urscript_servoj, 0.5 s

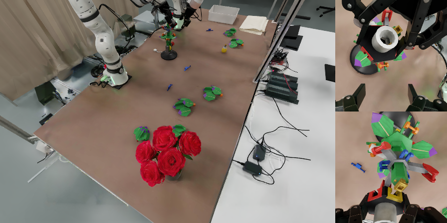R joints 41 -13 29 -137 -25 142 -115, 229 -26 297, 44 19 -88, -41 91 -1, 59. L joints -30 23 -27 -89 -12 88 81, 274 35 291, -54 7 -84, -59 69 43, 73. Camera 859 -1159 866, -32 51 -80, 86 50 -3
servoj([0.7196, -0.2268, 0.5113, -2.3877, -0.4376, 2.4795, -2.0040]) # right
rq_move(82) # right
servoj([-0.5205, 0.4098, -0.4700, -1.5477, -0.2101, 1.5285, 1.4080]) # left
rq_move(43) # left

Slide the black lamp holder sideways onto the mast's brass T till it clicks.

servoj([0.7236, -0.2392, 0.5190, -2.3966, -0.4377, 2.4752, -1.9816]) # right
rq_move(198) # right
servoj([-0.5218, 0.4098, -0.4691, -1.5477, -0.2101, 1.5285, 1.4080]) # left
